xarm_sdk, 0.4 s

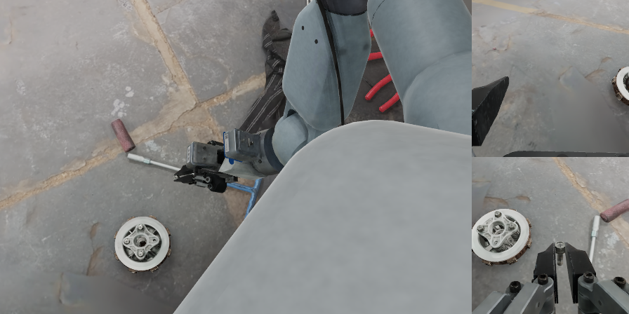R 360 -151 147, 59 43 -69, 62 -78 4, 10. L 295 202 237, 80 -14 -58, -16 -99 1, 101. Camera 88 28 1203, 19 -25 -95, -80 -61 0
right.set_servo_cartesian([360.3, -150.9, 146.7, 177.1, -46.6, 40.4])
right.set_gripper_position(81)
left.set_servo_cartesian([294.9, 202.1, 236.8, 179.2, -54.5, -8.9])
left.set_gripper_position(850)

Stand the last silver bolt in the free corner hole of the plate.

right.set_servo_cartesian([346.3, -86.8, 137.7, 178.5, -57.7, 44.6])
right.set_gripper_position(0)
